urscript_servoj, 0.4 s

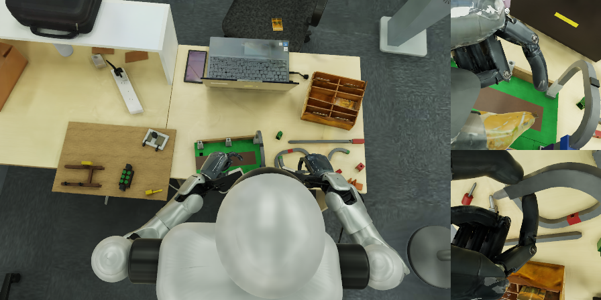R joints -9 -28 24 -108 39 25 25, 327 -210 99, 3 31 -95, 99 12 8, 12, tips 29 114 123, 18 133 131, 2 107 74, -19 110 78, -39 109 74. L joints -14 8 -43 -93 -31 6 8, 326 3 170, 8 -80 -59, -100 -3 -8, 26, tips 55 -113 114, 58 -145 129, 28 -105 67, 7 -114 72, -12 -119 68. Camera -21 46 1323, 33 1 -94, 3 -100 0
servoj([-0.1559, -0.4945, 0.4266, -1.8880, 0.6843, 0.4420, 0.4437]) # right
rq_move(221) # right
set_thumb([0.029, 0.114, 0.123]) # right
set_index([0.018, 0.133, 0.131]) # right
set_middle([0.002, 0.107, 0.074]) # right
set_ring([-0.019, 0.110, 0.078]) # right
set_little([-0.039, 0.109, 0.074]) # right
servoj([-0.2450, 0.1476, -0.7573, -1.6303, -0.5433, 0.1113, 0.1474]) # left
rq_move(187) # left
set_thumb([0.055, -0.113, 0.114]) # left
set_index([0.058, -0.145, 0.129]) # left
set_middle([0.028, -0.105, 0.067]) # left
set_ring([0.007, -0.114, 0.072]) # left
set_little([-0.012, -0.119, 0.068]) # left

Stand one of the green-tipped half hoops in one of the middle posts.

servoj([-0.2532, -0.3671, 0.3908, -1.9538, 0.5457, 0.4981, 0.3605]) # right
rq_move(255) # right
servoj([-0.2444, 0.2046, -0.6757, -1.7059, -0.3852, 0.1086, 0.0161]) # left
rq_move(173) # left
set_thumb([0.055, -0.113, 0.113]) # left
set_index([0.057, -0.145, 0.129]) # left
